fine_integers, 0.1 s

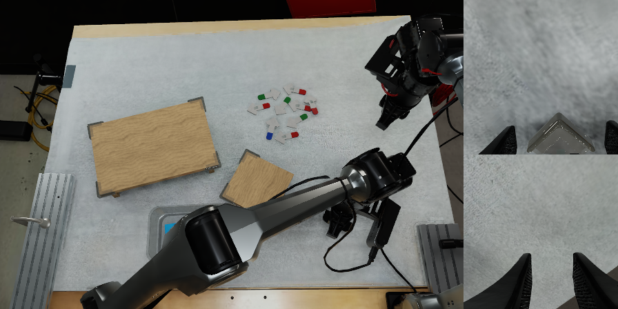R 389 -266 123, 11 -5 -99, 78 -62 12, 29. L 206 -162 20, 1 -1 -100, -88 47 -1, 60. Camera 18 48 837, 36 2 -93, -1 -100 -2
38884,-26594,12313,27446,13231,1265,2888,20642,-16227,1971,-16172,26903,-192,6004

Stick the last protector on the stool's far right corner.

38879,-26613,12287,27462,13216,1259,2908,20580,-16272,1772,-16136,26921,-162,6046
